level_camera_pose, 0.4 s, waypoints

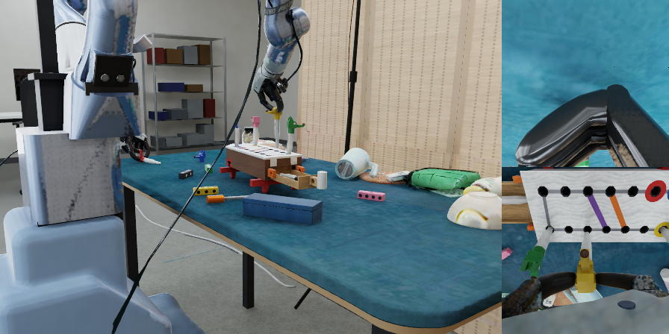R 73 63 1174, 24 96 12, -45 0 89, 19, tips -5 98 112, -22 112 142, -25 79 89, -39 79 74, -58 82 68. L -399 259 1559, 49 82 -30, 52 0 85, 19, tips 2 98 118, 24 114 143, 24 77 86, 39 75 74, 56 75 66. Camera 266, 0 18 98, 100 0 0
R518516543524596512455500589019t500500500i500500500m500500500r500500500l500500500 L400565640549582470552500585019t500500500i500500500m500500500r500500500l500500500

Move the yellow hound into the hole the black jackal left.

R518517544524597509455503589000 L400565640549582470552500585000
